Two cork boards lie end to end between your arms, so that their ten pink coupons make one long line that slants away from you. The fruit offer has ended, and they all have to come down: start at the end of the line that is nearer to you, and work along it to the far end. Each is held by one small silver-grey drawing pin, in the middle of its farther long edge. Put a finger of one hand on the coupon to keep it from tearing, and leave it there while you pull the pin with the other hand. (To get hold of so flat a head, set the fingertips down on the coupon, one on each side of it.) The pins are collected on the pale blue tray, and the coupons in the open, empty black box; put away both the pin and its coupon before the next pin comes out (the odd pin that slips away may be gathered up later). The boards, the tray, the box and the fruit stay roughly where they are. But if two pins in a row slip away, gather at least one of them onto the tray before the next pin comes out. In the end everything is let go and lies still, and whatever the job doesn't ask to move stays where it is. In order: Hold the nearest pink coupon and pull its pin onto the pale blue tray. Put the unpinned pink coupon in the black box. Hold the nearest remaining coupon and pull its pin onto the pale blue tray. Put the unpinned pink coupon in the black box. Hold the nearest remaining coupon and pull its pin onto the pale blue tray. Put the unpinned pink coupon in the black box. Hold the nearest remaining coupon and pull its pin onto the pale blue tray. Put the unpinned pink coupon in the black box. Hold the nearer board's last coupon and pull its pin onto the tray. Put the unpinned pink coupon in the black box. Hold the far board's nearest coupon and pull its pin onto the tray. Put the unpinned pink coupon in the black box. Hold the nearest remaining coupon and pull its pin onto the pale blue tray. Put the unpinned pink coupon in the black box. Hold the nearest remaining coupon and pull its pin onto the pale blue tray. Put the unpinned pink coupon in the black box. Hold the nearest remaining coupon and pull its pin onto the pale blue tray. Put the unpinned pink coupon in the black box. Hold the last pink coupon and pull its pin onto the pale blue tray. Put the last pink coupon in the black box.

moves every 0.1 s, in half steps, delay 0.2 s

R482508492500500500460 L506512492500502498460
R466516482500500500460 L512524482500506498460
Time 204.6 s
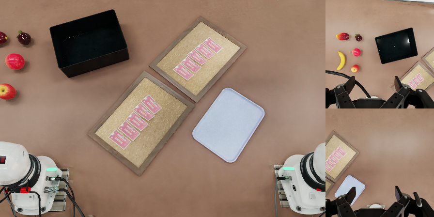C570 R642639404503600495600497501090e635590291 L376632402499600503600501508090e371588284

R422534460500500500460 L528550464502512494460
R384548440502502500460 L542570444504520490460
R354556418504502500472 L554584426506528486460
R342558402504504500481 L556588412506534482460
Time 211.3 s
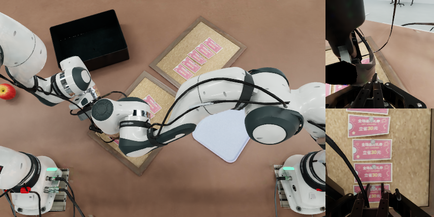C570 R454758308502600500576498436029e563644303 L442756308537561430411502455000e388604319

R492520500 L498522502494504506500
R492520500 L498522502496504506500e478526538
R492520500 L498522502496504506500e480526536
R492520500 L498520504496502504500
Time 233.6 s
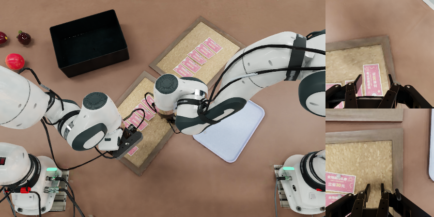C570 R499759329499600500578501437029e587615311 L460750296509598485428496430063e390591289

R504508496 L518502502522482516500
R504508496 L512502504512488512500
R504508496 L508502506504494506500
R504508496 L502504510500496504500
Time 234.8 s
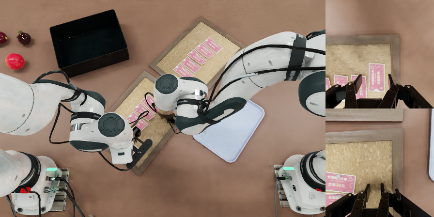C570 R499759329499600500578501437029e587615311 L462749297500600501436501423063e393591285

R504508496
R504508496
R504508496
R504508496
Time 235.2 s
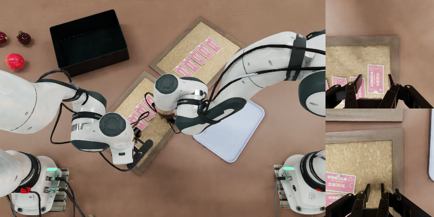C570 R499759329499600500578501437029e587615311 L462750296500600500436500423063e394592287

R504508496
R504508496
R504508496 L502512500500502500500
R504508496 L504526498
R504508496 L508538496498502500500
R504508496 L512548490496502500500
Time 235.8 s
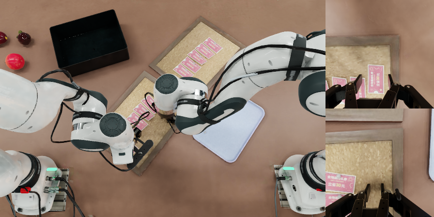C570 R499759329499600500578501437029e587615311 L462751297499600502435501424063e395593288

R504508496 L512544488494502498500
R504508496 L512538488494502498500
R504508496 L510528492
R504508496 L508518494
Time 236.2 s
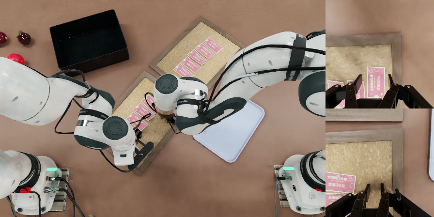C570 R499759329499600500578501437029e587615311 L463756297499600501435500424063e399595293

R504508496 L508510496
R504508496 L506506496
R504508496 L506504496
R504508496 L506504496
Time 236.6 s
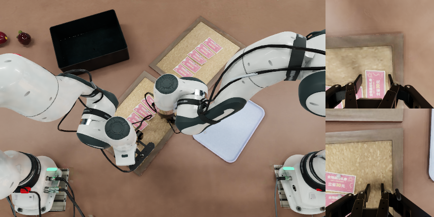C570 R499759329499600500578501437029e587615311 L463759296499600500434499425063e402597296

R504508496 L504504494
R504508496 L504504494
R504508496 L504504494
R504508496 L504504494
